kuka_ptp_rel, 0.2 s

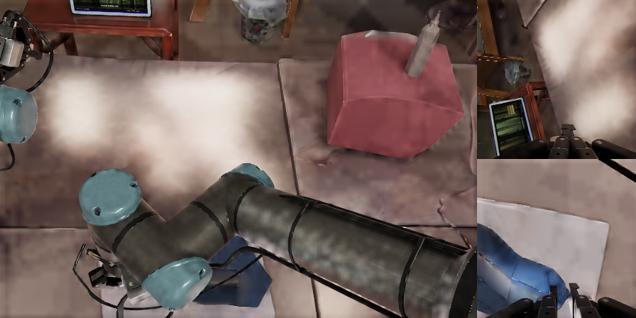R joints 133 -70 103 -123 -90 20, 328 127 95, 0 0 -100, -41 91 0, 16. L joints 81 -77 102 -159 -101 -78, 709 336 297, 64 -30 -71, -65 30 -70, 0. Camera 47 31 868, 59 -12 -80, -5 -99 11

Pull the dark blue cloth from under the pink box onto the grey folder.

R: PTP_REL {A1 0.65, A2 1.72, A3 -0.36, A4 -1.35, A5 0.00, A6 0.65}
R: GRIP(0.0)
L: PTP_REL {A1 -0.06, A2 -0.01, A3 0.01, A4 -0.01, A5 0.03, A6 -0.04}
L: GRIP(0.1)
